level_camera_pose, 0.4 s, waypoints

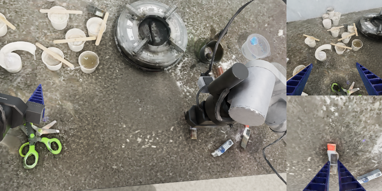R 333 694 136, 0 100 0, 100 0 6, 19. L -136 539 181, 16 57 81, 98 1 -20, 103. Camera 717, 24 93 29, 97 -25 0
R583674284500600500600500506019 L466635295516557581598501480103

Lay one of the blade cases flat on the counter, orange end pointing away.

R584676284500600500600500506005
